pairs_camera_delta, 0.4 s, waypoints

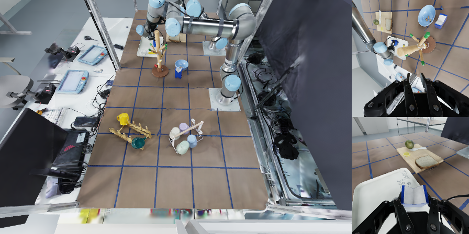R -216 -850 1550, 35 -18 92, 86 45 -24, 65. L -191 -599 1008, -31 3 95, 15 99 2, 34. Camera 1015, 3 -49 -87

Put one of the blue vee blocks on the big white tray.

R: position x=+0 y=+3 z=+5 rotation rx=+0.0 ry=-0.2 rz=+0.0 grip=-40 | L: position x=+0 y=+0 z=+0 grip=-1
